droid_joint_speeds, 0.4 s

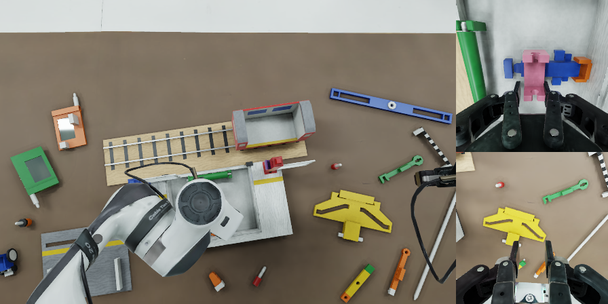R joints 68 -24 -57 -117 -20 102 14, 495 -386 261, 0 0 -100, 7 -100 0, 30. L joints -36 12 -6 -122 3 131 40, 439 71 28, -4 5 -100, -99 -16 3, 36. Camera 454 15 873, 15 -1 -99, 0 -100 1

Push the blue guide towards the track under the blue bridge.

[0.00, 0.00, 0.00, 0.00, 0.00, 0.00, 0.00, 0.65, 0.02, 0.03, 0.00, 0.04, 0.00, 0.00, 0.03, 0.59]
